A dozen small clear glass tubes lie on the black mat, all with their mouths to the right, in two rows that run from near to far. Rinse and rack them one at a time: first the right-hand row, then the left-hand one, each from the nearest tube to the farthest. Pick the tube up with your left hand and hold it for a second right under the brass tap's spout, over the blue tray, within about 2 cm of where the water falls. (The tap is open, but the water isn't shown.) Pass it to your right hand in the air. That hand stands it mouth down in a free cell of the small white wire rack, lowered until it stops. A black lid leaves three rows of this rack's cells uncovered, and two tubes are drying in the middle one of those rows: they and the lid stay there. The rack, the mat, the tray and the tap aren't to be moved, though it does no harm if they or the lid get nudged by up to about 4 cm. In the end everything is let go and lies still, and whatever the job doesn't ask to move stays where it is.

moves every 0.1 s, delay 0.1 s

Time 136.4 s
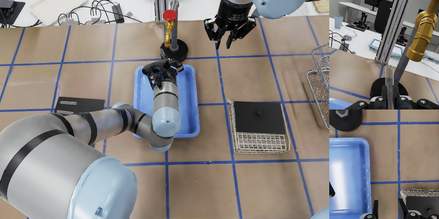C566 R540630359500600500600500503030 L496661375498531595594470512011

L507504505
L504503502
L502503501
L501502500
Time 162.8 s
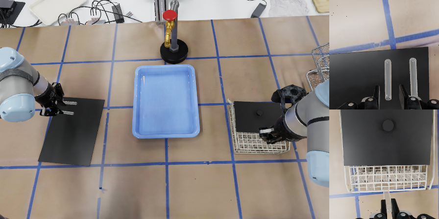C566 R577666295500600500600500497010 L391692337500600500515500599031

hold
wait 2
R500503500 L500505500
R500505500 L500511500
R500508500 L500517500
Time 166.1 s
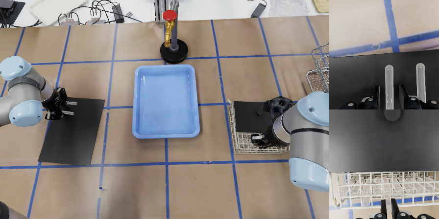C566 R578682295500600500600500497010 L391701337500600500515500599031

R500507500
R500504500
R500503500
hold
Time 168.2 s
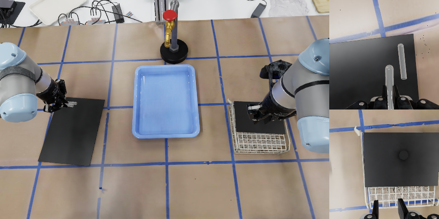C566 R568657312500600500600500497030 L399683339499600508521493597011

R450444582500496500500 L579455520530526506490
R449450584500496500500 L584464521532527509490
R449454586500496500500 L586470521533527510490
R451459581500497500500 L588475521533526512490
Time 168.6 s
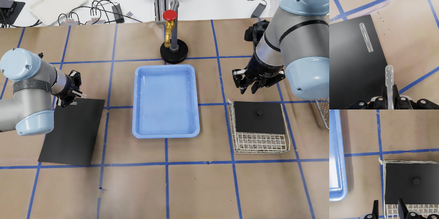C566 R557643331500600500600500500030 L418671344498595532542472586011

R454464576500497500500 L588479521533525514490
R461471565 L589482522533524516490
R466476556 L589485523533523518490
R475483542 L589487525533522520490
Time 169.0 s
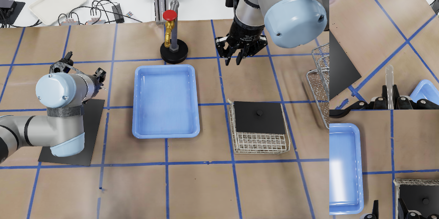C566 R546634350500600500600500502030 L439666350498582557562457565011

R481487531 L589488526533521521490
R488492520 L588489528533519522490
R493495512 L588489531533518523490
R497498506 L587492534532515523490
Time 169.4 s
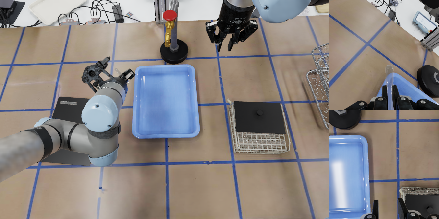C566 R541630358500600500600500503030 L460663357497563578580455540011

R499499503 L586493536531513524490
L582496538526510520490
L578499538521508517490
L567501536514505512490
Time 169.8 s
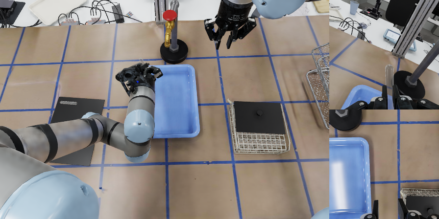C566 R540630359500600500600500503030 L480661366497541591591464519011

L558503534509503508490
L543503527505502504490
L532503521503501502490
L520502514
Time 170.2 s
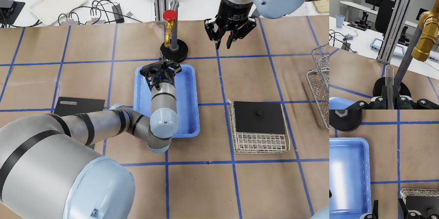C566 R540630359500600500600500503030 L494661374497532595595470513011

L512502508
L507501504
L504501502
L502501501
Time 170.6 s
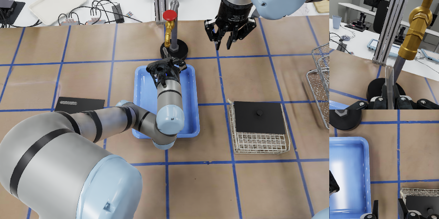C566 R540630359500600500600500503030 L498661377497531595595470512011

hold
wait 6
R493500500
R487501499
R469502498 L500500495501500502490
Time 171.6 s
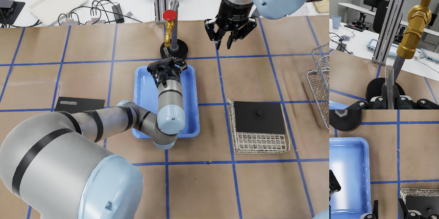C566 R540630359500600500600500503030 L499662377497531595595470512011

R452504497 L500499490503501504490
R434506496 L502497476509502509490
R420508495 L504495464513503514490
R417511494 L509488455518504518490
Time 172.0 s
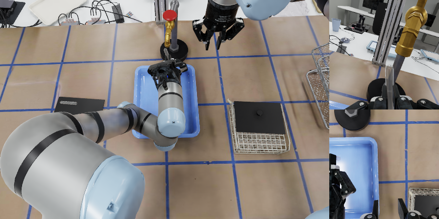C566 R530630359500600500600500503030 L499661375497528596596473511011

R417514494 L513482449521504521490
R435524495 L515477454520503521490
R452533496 L517475460518502519490
R470537498 L514478471514501515490
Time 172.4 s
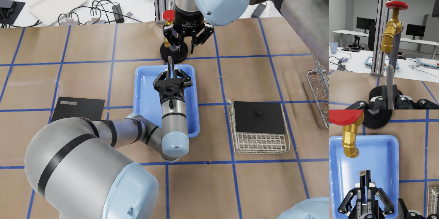C566 R511633357500600500600500503030 L502657364497512599599488504011

R483539499 L512482481511500511490
R491534499 L508488489507500507490
R496527499 L505493494504500504490
R498519499 L503496497502500502490
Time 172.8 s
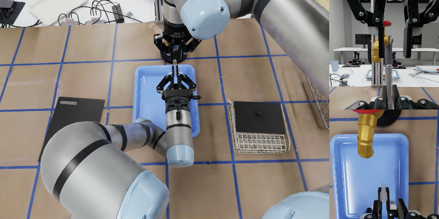C566 R505641357500600500600500503030 L505653358497501600600498503011

R499513499 L501498498
R500508499
R500506499
R500504499
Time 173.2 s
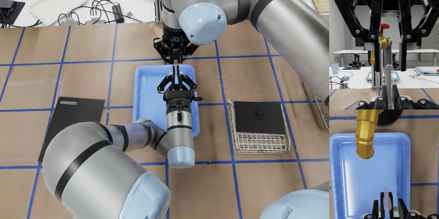C566 R505644357500600500600500503030 L505652358497500600600500503011

R500502499
hold
hold
hold
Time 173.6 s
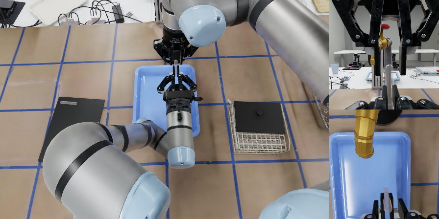C566 R505645357500600500600500503030 L505652357497500600600500503011

hold
R500498500500500500470
R500498500500500500470
R500498501500500500470
R500498501
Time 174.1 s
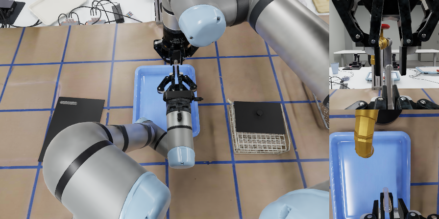C566 R505645357500600500600500503024 L505652357497500600600500503011

R500499501501500500481
R500499501501500500490
R500499501501500500490
R500499501501500500490 L500500500500500500520
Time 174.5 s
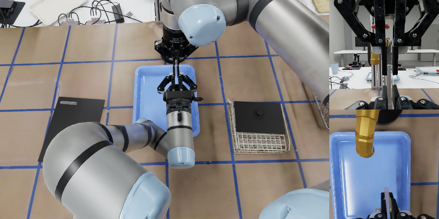C566 R505645357500600500600500503010 L505652357497500600600499503011

L500500500500500500520
L500499500500500500520
L500499500500500500520
L500499500500500500516
